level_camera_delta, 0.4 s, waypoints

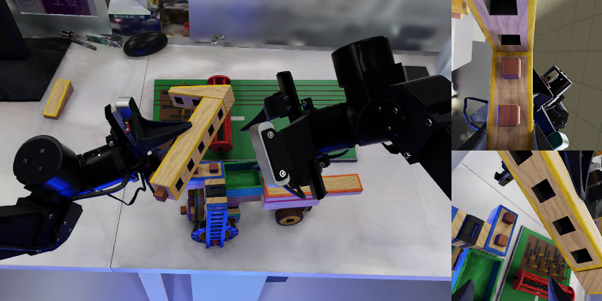R 61 453 324, -75 63 19, -33 -61 72, 52. L -34 445 334, 92 -22 31, -27 -96 12, 31. Camera 701, 4 82 57, 100 -4 0

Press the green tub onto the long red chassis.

R508460460559469523499 L500499502501498499469
